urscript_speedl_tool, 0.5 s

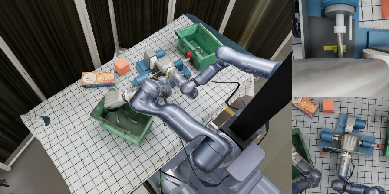R 88 969 772, -27 96 12, -47 -24 85, 29, tips -13 94 119, -28 118 143, -27 72 89, -41 85 76, -54 84 63. L -142 926 542, 5 92 38, -100 3 6, 26, tips 1 99 113, 18 123 136, 22 85 85, 38 88 75, 62 88 84. Camera 1081, 0 85 53, 100 0 0

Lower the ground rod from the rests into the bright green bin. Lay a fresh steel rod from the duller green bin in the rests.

speedl(in_tool([0.000, 0.000, 0.000, 0.00, 0.00, 0.00]), a=5) # right
rq_move(189) # right
set_thumb([0.000, 0.000, 0.000]) # right
set_index([0.000, 0.000, 0.000]) # right
set_middle([0.000, 0.000, 0.000]) # right
set_ring([0.000, 0.000, 0.000]) # right
set_little([0.000, 0.000, 0.000]) # right
speedl(in_tool([0.009, 0.016, 0.008, -0.01, -0.09, -0.20]), a=5) # left
rq_move(195) # left
set_thumb([0.000, 0.000, 0.000]) # left
set_index([0.000, 0.000, 0.000]) # left
set_middle([0.000, 0.000, 0.000]) # left
set_ring([0.000, 0.000, 0.000]) # left
set_little([0.000, 0.000, 0.000]) # left
